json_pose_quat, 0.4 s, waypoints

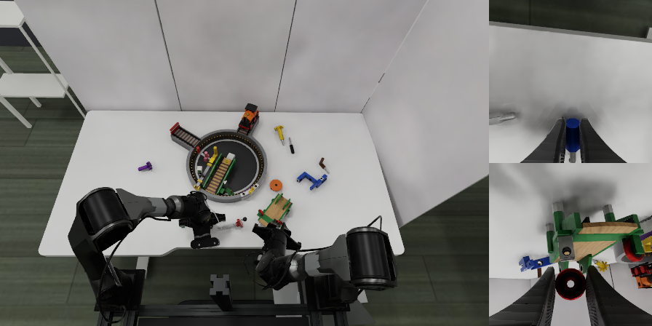R 171 -159 87, 74 -19 -65, 35 93 14, 23. L 189 77 14, 9 2 -100, -15 99 0, 10. Camera -106 -36 939, 51 -2 -86, 1 -100 3
{"right": {"position": [0.171, -0.159, 0.087], "rotation": [0.419, 0.193, 0.887, -0.015], "gripper": 0.023}, "left": {"position": [0.189, 0.077, 0.014], "rotation": [0.045, -0.073, 0.996, 0.005], "gripper": 0.010}}

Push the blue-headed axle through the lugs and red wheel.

{"right": {"gripper": 0.000}, "left": {"position": [0.193, 0.069, 0.054], "rotation": [0.055, -0.087, 0.994, -0.023], "gripper": 0.000}}
